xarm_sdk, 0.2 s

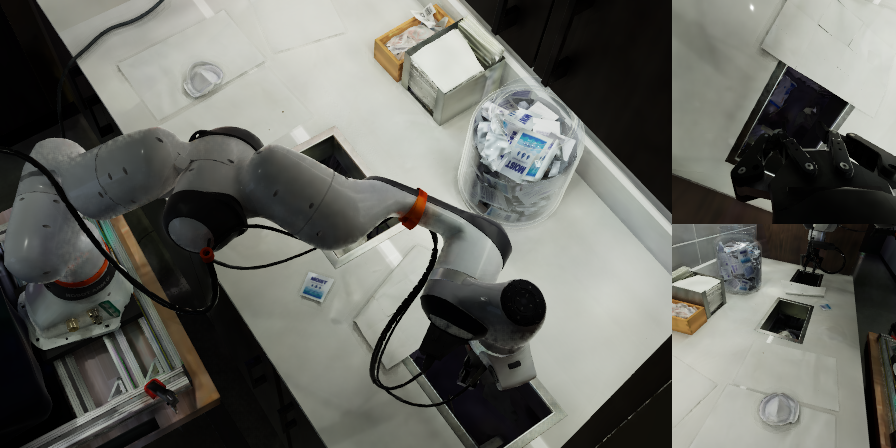R 529 -515 47, -2 11 -99, 83 56 5, 56. Camera 68 -825 1484, 24 41 -88, 86 -50 0
arm.set_servo_cartesian([529.4, -515.1, 47.4, 177.1, -5.8, 124.6])
arm.set_gripper_position(540)

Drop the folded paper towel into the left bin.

arm.set_servo_cartesian([524.2, -482.3, 53.4, 176.4, -3.5, 139.3])
arm.set_gripper_position(546)
